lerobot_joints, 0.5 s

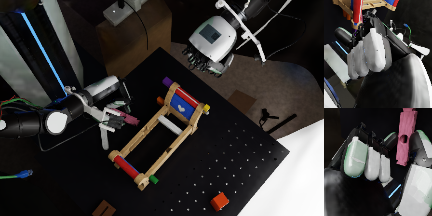R joints -44 -69 49 -71 25 -79, 312 0 13, 25 9 -96, 30 -95 -1, 18, tips 38 94 69, 39 50 73, 24 75 5, 40 72 -8, 55 70 -19. L joints 3 -59 96 115 -89 -10, 424 216 164, -21 4 -98, -16 -99 0, 25, tips 17 -98 81, 18 -46 82, 14 -73 18, 31 -73 7, 48 -74 -3. Camera 647 -201 913, -28 30 -91, 73 68 0
{"right_j1.pos": -43.5, "right_j2.pos": -69.4, "right_j3.pos": 49.0, "right_j4.pos": -71.5, "right_j5.pos": 24.9, "right_j6.pos": -79.2, "right_grip.pos": 19, "right_thumb_x.pos": 38.3, "right_thumb_y.pos": 93.6, "right_thumb_z.pos": 69.0, "right_index_x.pos": 39.4, "right_index_y.pos": 49.6, "right_index_z.pos": 73.3, "right_middle_x.pos": 23.7, "right_middle_y.pos": 74.7, "right_middle_z.pos": 4.9, "right_ring_x.pos": 40.0, "right_ring_y.pos": 72.2, "right_ring_z.pos": -7.7, "right_little_x.pos": 55.2, "right_little_y.pos": 70.5, "right_little_z.pos": -19.5, "left_j1.pos": 3.3, "left_j2.pos": -59.0, "left_j3.pos": 95.8, "left_j4.pos": 114.9, "left_j5.pos": -89.0, "left_j6.pos": -9.8, "left_grip.pos": 27, "left_thumb_x.pos": 17.5, "left_thumb_y.pos": -98.4, "left_thumb_z.pos": 81.0, "left_index_x.pos": 17.7, "left_index_y.pos": -46.3, "left_index_z.pos": 81.8, "left_middle_x.pos": 14.2, "left_middle_y.pos": -73.1, "left_middle_z.pos": 17.6, "left_ring_x.pos": 30.9, "left_ring_y.pos": -73.5, "left_ring_z.pos": 7.4, "left_little_x.pos": 47.7, "left_little_y.pos": -73.6, "left_little_z.pos": -3.0}

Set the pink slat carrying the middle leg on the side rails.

{"right_j1.pos": -38.8, "right_j2.pos": -65.2, "right_j3.pos": 44.3, "right_j4.pos": -80.2, "right_j5.pos": 23.5, "right_j6.pos": -67.9, "right_grip.pos": 0, "right_thumb_x.pos": 38.3, "right_thumb_y.pos": 94.0, "right_thumb_z.pos": 69.1, "right_index_x.pos": 39.4, "right_index_y.pos": 49.5, "right_index_z.pos": 73.3, "right_middle_x.pos": 23.3, "right_middle_y.pos": 74.6, "right_middle_z.pos": 4.4, "right_ring_x.pos": 40.0, "right_ring_y.pos": 72.2, "right_ring_z.pos": -7.7, "right_little_x.pos": 55.1, "right_little_y.pos": 70.5, "right_little_z.pos": -19.5, "left_j1.pos": 3.3, "left_j2.pos": -59.0, "left_j3.pos": 95.8, "left_j4.pos": 114.9, "left_j5.pos": -89.0, "left_j6.pos": -9.8, "left_grip.pos": 32, "left_thumb_x.pos": 17.5, "left_thumb_y.pos": -97.8, "left_thumb_z.pos": 80.9, "left_index_x.pos": 17.7, "left_index_y.pos": -47.0, "left_index_z.pos": 81.6, "left_middle_x.pos": 14.2, "left_middle_y.pos": -73.1, "left_middle_z.pos": 17.7, "left_ring_x.pos": 30.8, "left_ring_y.pos": -73.5, "left_ring_z.pos": 7.4, "left_little_x.pos": 47.7, "left_little_y.pos": -73.6, "left_little_z.pos": -3.0}
